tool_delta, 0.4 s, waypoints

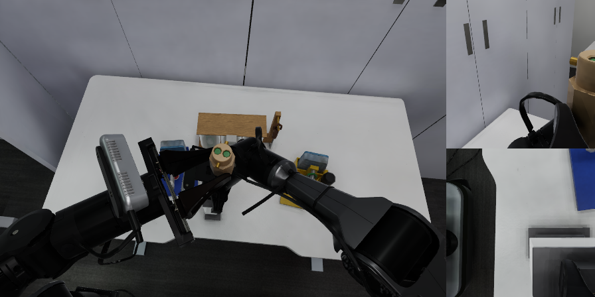R -33 664 199, -33 94 0, 7 3 100, 30. L -10 337 131, 90 0 43, 43 1 -90, 30. Camera 858, 0 91 42, 100 0 0

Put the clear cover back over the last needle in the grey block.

R486506524499502499493 L500501500500500501470
